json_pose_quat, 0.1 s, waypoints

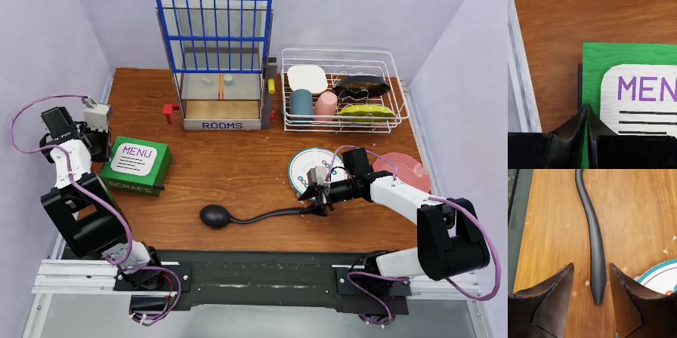R 200 -107 67, -7 90 -43, 100 6 -3, 38. L 340 466 99, 67 -9 -74, -15 -99 -2, 0. Camera -168 68 934, 49 -3 -87, 1 -100 5
{"right": {"position": [0.200, -0.107, 0.067], "rotation": [0.400, -0.584, -0.610, -0.356], "gripper": 0.038}, "left": {"position": [0.340, 0.466, 0.099], "rotation": [0.017, 0.929, -0.076, 0.361], "gripper": 0.000}}

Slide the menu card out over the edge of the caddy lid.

{"right": {"position": [0.215, -0.102, 0.057], "rotation": [0.384, -0.572, -0.620, -0.375]}, "left": {"position": [0.338, 0.460, 0.087], "rotation": [0.028, 0.930, -0.077, 0.357]}}
